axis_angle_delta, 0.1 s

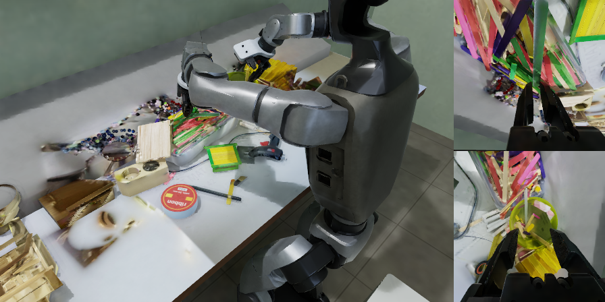R 383 -110 144, 46 22 -86, 88 -19 43, 49. L 386 100 107, 21 8 -97, -80 58 -13, 10. Camera -208 511 608, 55 -51 -67, -68 -73 0

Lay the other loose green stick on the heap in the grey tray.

right position: 0.0 0.0 0.0; rotation: -0.66 -0.45 -0.60 0.1; gripper: 5.0
left position: 0.4 0.0 -0.5; rotation: 0.50 -0.40 0.77 0.8; gripper: 0.0
